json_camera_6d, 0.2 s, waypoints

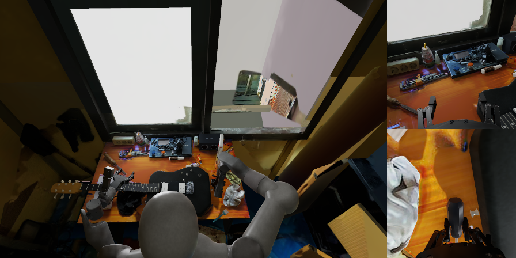R 148 371 1226, -10 74 67, -98 -17 4, 20. L -377 245 1083, 26 -48 84, 96 19 -19, 70. Camera 1165, 0 -69 -73
{"right": {"position": [0.148, 0.371, 1.226], "rotation": [-0.147, 0.655, -0.741, -0.984, -0.170, 0.044], "gripper": 0.020}, "left": {"position": [-0.377, 0.245, 1.083], "rotation": [0.069, -0.858, -0.509, 0.963, 0.189, -0.189], "gripper": 0.070}}

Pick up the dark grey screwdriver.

{"right": {"position": [0.143, 0.353, 1.203], "rotation": [-0.148, 0.657, -0.739, -0.984, -0.175, 0.041], "gripper": 0.000}, "left": {"position": [-0.377, 0.245, 1.083], "rotation": [0.069, -0.858, -0.509, 0.963, 0.189, -0.189], "gripper": 0.070}}
